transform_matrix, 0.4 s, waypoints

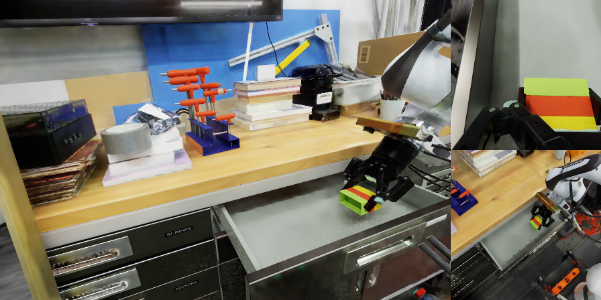R 446 -10 262, -4 72 -69, 100 3 -3, 64. Camera 98 383 576, 91 -23 -34, -27 -96 -8
matrix: 0.000 0.999 -0.044 0.446 0.691 0.032 0.722 -0.010 0.723 -0.030 -0.690 0.262; gripper: 0.064

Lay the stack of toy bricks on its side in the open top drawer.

matrix: -0.036 0.999 -0.039 0.464 0.666 0.053 0.744 -0.005 0.745 0.001 -0.667 0.230; gripper: 0.025
